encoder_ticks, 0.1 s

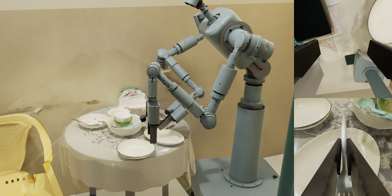R joints -158 -108 -48 95 19 -89 -43, 361 51 68, 75 12 -65, 15 -99 -1, 8. L joints -156 -88 102 -113 -6 132 -15, 456 420 197, 1 3 -100, -1 -100 -3, 88. Camera 624 1774 882, -10 -93 -34, -99 11 0
248,822,1506,3128,2264,1034,1554,8,270,1046,3210,764,1979,3555,1882,88

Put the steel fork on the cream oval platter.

240,821,1503,3116,2262,1035,1557,0,270,1046,3210,764,1979,3555,1882,88
